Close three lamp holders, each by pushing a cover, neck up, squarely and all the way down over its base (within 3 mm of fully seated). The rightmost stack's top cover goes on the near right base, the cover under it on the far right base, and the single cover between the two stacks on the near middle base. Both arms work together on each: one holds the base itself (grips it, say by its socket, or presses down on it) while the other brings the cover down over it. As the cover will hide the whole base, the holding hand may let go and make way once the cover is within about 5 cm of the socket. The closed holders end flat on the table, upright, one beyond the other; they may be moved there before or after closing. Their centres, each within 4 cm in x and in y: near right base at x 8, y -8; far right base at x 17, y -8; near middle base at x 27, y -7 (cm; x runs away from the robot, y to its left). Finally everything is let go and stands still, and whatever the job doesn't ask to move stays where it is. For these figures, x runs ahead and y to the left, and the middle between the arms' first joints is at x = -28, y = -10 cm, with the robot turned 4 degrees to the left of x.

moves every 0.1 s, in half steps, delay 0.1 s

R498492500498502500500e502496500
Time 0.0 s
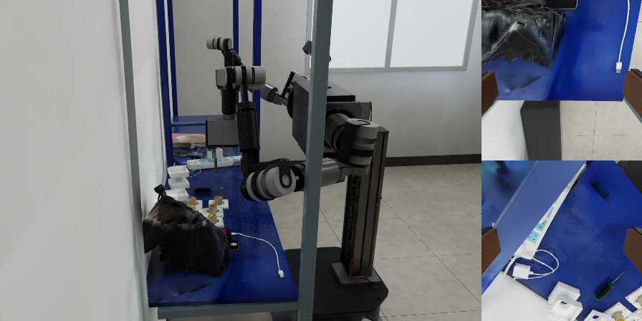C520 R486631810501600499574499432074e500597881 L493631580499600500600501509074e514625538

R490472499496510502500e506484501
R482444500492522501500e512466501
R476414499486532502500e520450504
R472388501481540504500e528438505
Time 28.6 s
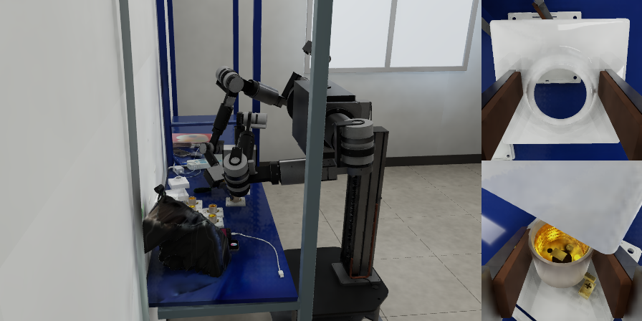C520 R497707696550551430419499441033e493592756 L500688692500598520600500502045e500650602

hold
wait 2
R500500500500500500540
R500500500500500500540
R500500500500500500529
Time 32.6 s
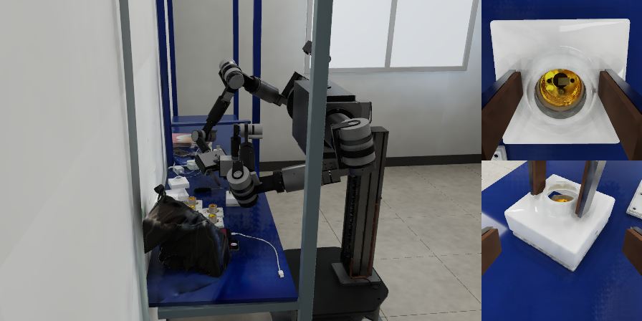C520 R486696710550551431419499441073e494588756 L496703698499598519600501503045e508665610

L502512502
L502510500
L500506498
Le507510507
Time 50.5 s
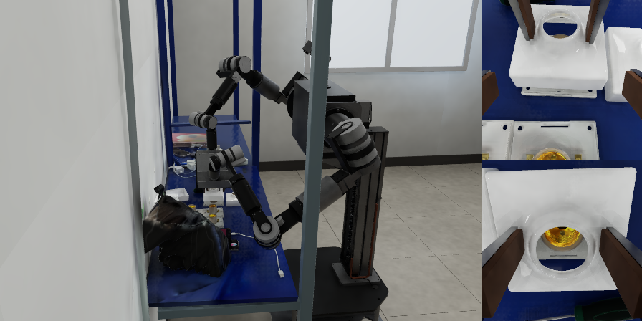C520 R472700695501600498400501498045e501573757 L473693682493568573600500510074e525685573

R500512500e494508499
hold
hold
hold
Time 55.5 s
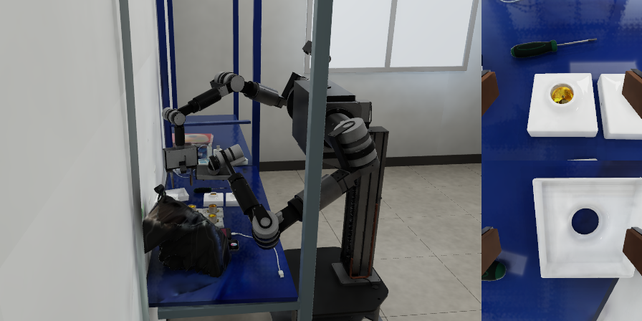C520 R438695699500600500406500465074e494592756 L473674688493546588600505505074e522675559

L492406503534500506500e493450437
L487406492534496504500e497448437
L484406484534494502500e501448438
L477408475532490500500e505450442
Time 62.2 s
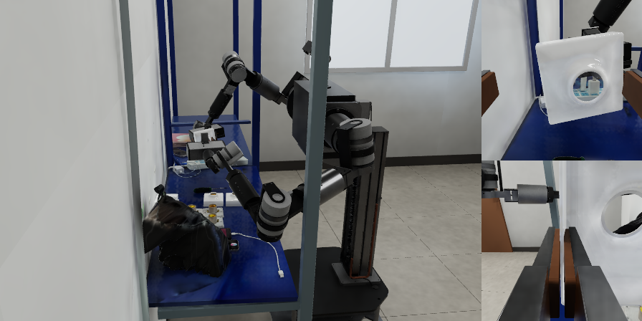C520 R473640699531490405406508468002e497580756 L462635678479500598598500521074e524655536

R469474523485518510499e498504500
R480484516489514507499e498504500
R489492509494508503499e498502500
R496498504e500500500
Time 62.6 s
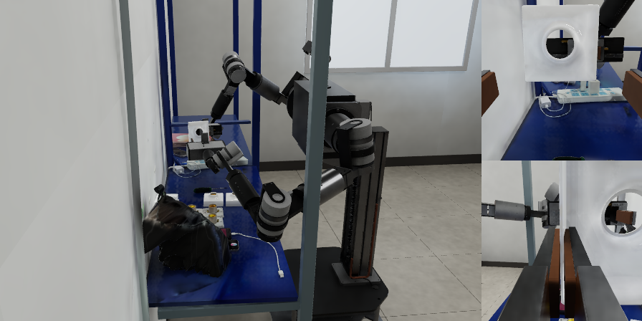C520 R468636703521483404402500478002e497581756 L462635678479500598598500521074e524654536

hold
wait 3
L496496520498500500500
L491490539496500500500
L489488557496500502500
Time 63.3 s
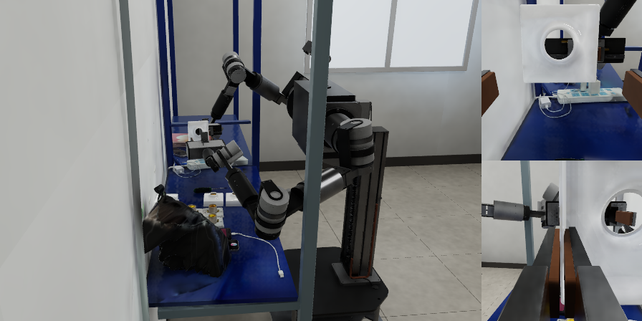C520 R468636703521483404402500478002e497581756 L461634682478501598598500522074e521653539

L488488567494500499500e461510562
L491494559e472534565
L490498549
L494500536
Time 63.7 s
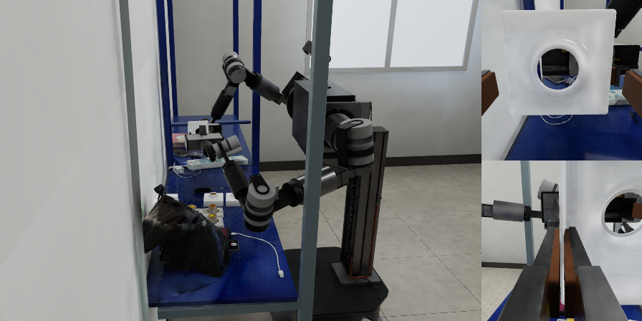C520 R468636703521483404402500478002e497581756 L459633695478504598598500522074e514654550

L497502526e496534538
L498500514500500500460e503536529
L500500504502500500460
L500500500500500500460
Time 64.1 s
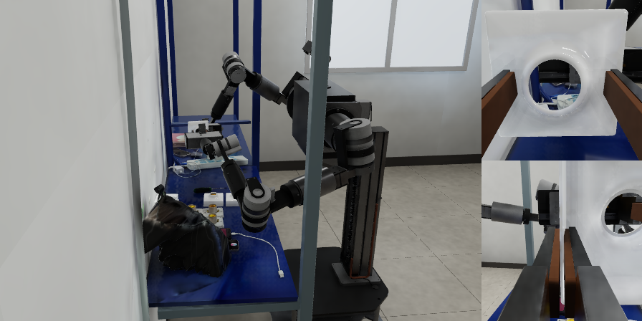C520 R468636703521483404402500478002e497581756 L458633698478504598598500522045e513658555

L500500500500500500460
L500500500500500500460
L500502500500500500460
hold
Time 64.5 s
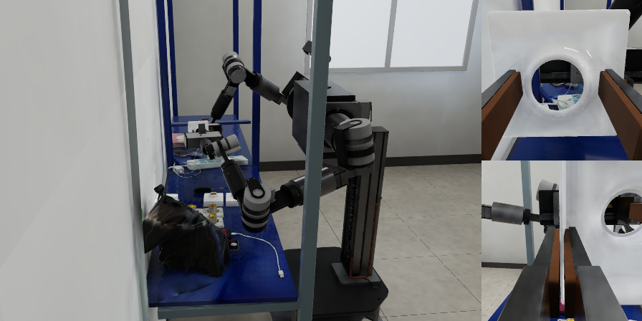C520 R468636703521483404402500478002e497581756 L458633698478504598598500522045e513658555

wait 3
R500500500500500500540
R500500500500500500540
R502500500500500500540
R502500500500500500533
R500500500500500500519
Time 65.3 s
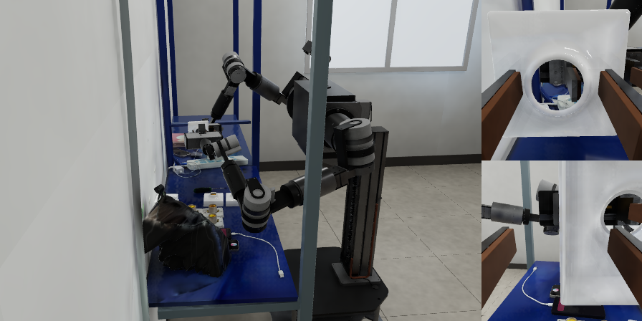C520 R468636703521483404402500478070e497581756 L458633698478504598598500522045e513658555

hold
hold
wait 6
L507494475
L512488451
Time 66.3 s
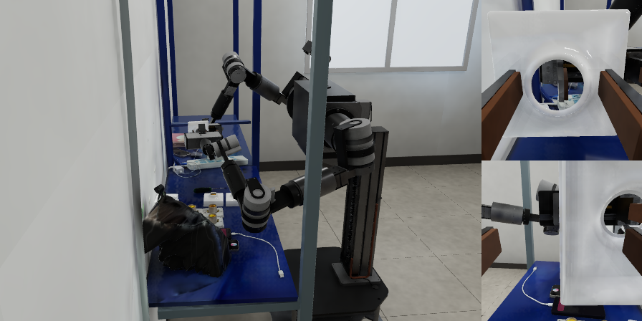C520 R468636703521483404402500478073e497581756 L459632694478504598598500522045e515658551

L511490423490500499490e530502453
L513494403480502498490e531488441
L505510422468502496490
L496526443454504495490
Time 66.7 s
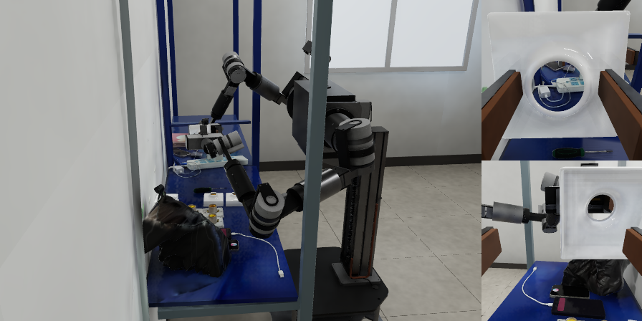C520 R468636703521483404402500478073e497581756 L462633679480520596598501520045e517652544

L493528457448506494490
L490530465448506494490e459424523
L490530469448504494490e459438542
L491532471448504494490
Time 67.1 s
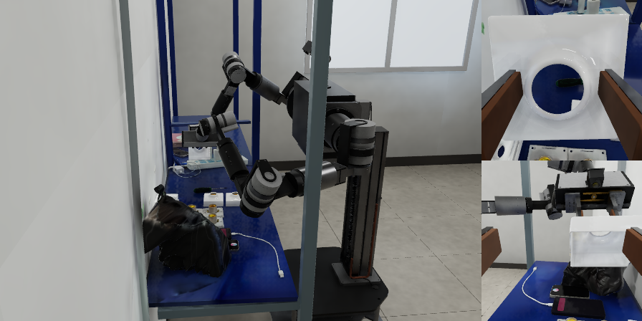C520 R468636703521483404402500478073e497581756 L460643669488563577599503514045e509633547

L492532469448506494490
L492532467448506494490e460444566
L491530471448506494490e463460578
L493530475450506494490
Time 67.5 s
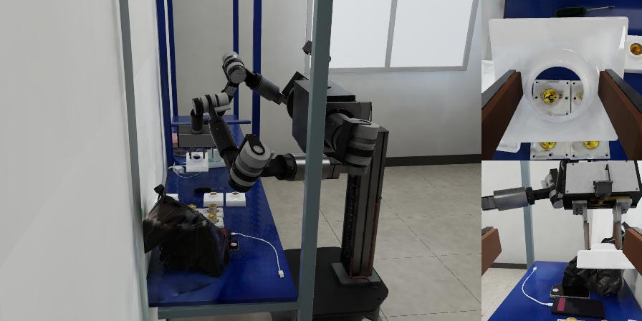C520 R468636703521483404402500478073e497581756 L459650661494587550600502509045e502622558

L495526475456506495490
L494522479462504496490e480486568
L494518483472502497490e483510562
L497516490478504497490
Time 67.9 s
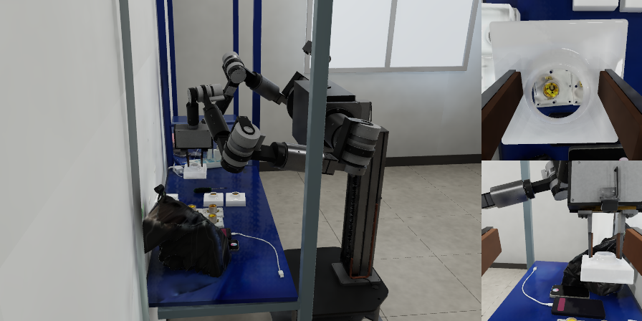C520 R468636703521483404402500478073e497581756 L457656656499598520600500505045e497616572

L498508496488502499490
Le499510508
Le500512504
hold
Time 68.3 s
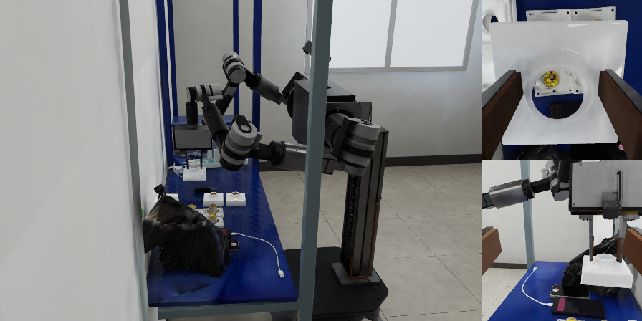C520 R468636703521483404402500478073e496581756 L457657655499598517600500504045e497616576

hold
hold
R500506496e500500500
R500522486506502501500e500500500
R497546473514502500500e502500498
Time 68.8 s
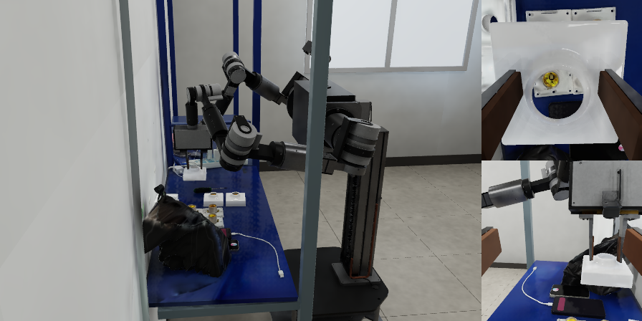C520 R467640701520487403402501479073e496581756 L457657655499598517600500504045e496617576

R498564464520502500500e500502498
R501580458524504501500e502500498
R503592456528504501500e500502500
R505598456530504503500e500502500
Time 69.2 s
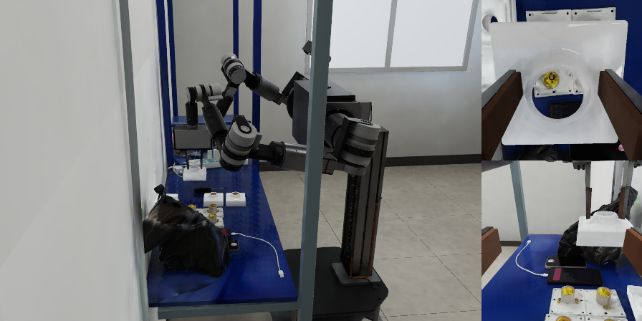C520 R467659692517508402402504483073e497582756 L457657655499598517600500504045e496617576

R507602460532504506500e500504498
R508602465534502506500e500504498
R509598471532502506500e500504500
R511590475530502505500e498506500
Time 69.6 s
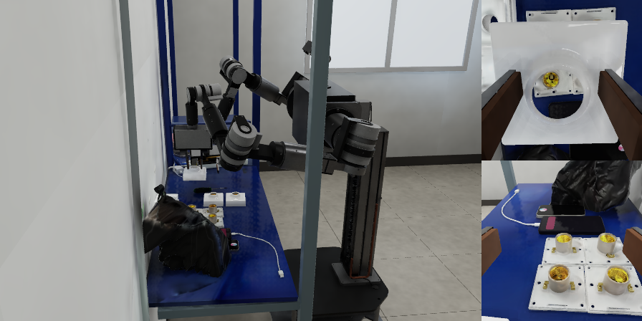C520 R468679685514531406401503486073e497582756 L457657655499598517600500504045e496617576

R510580481528500505500e498506500
R508568487523500507500e498506500
R505554493517500506500e498504500
R504538496514500504500e498504500
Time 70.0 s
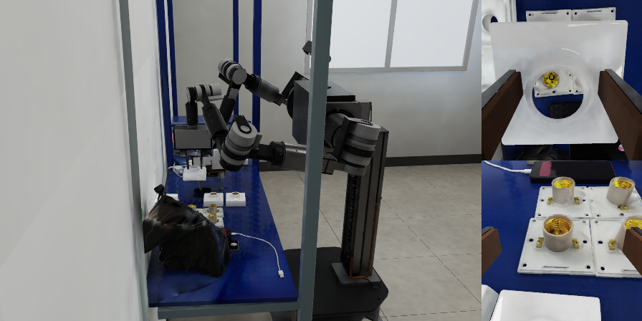C520 R470695682512548413401501487073e497583756 L457657655499598517600500504045e496617576

R502520498508500503500e500500500
R500506498e500500500
hold
hold
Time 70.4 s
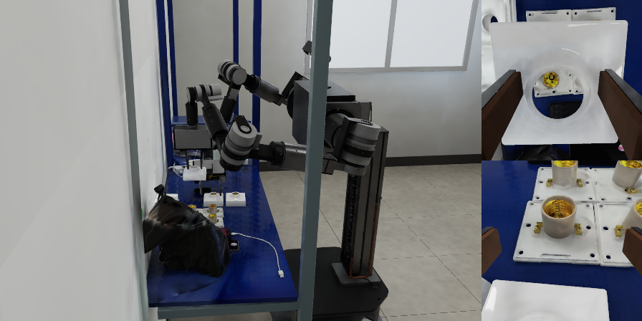C520 R470699681511551415401500487073e496586756 L457657655499598517600500504045e496617576

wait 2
R504514480e496512500
R513540439e486538498
R520554410e482558500
R518538428e486548500
R510514469e494520499
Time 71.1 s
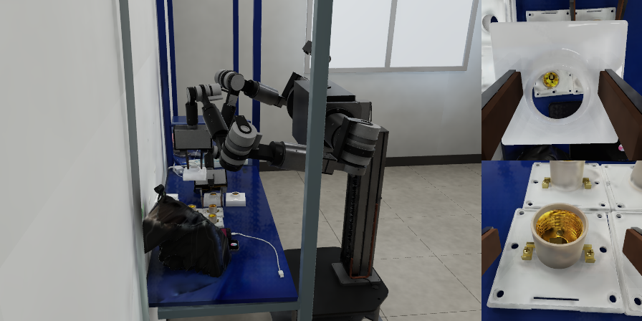C520 R473707667511551415401500487073e494592756 L457657655499598517600500504045e496617576

R503502494
hold
hold
hold
R500500500500500500460
